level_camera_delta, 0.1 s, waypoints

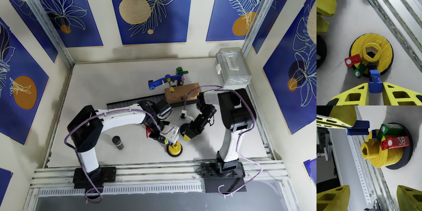R 116 860 343, -60 53 -60, 31 84 44, 49. L 17 858 337, 43 87 -26, -51 0 -86, 12. Camera 941, -3 85 53, 100 3 0

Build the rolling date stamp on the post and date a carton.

R500500500500500500501 L501509502500499500488
